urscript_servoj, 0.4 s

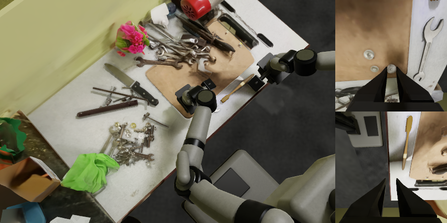R joints -40 88 -57 -135 -7 38 -59, 332 -279 123, 0 0 -100, 100 -2 0, 24. L joints -44 8 -67 -78 -28 52 -70, 465 -18 19, 0 0 -100, -99 10 0, 22. Camera 240 294 1238, 21 -19 -96, -67 -74 0
servoj([-0.6934, 1.5359, -1.0013, -2.3598, -0.1159, 0.6565, -1.0341]) # right
rq_move(186) # right
servoj([-0.7678, 0.1383, -1.1754, -1.3532, -0.4924, 0.9029, -1.2157]) # left
rq_move(193) # left

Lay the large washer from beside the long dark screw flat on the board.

rq_move(184) # right
servoj([-0.7667, 0.1363, -1.1754, -1.3517, -0.4934, 0.9001, -1.2124]) # left
rq_move(151) # left
